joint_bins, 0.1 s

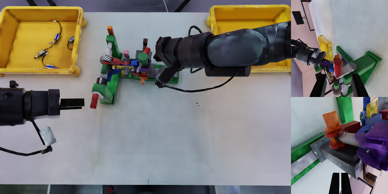R joints -92 -52 107 -87 60 -1 -38, 434 -35 115, 31 63 -71, 31 63 71, 0. L joints -4 71 -18 -107 132 46 -70, 252 188 166, 17 -86 -48, 6 49 -87, 39. Camera 143 3 602, 29 0 -96, 1 -100 0

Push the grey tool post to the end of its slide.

128 129 128 128 127 128 128 0 128 128 128 128 128 128 128 219
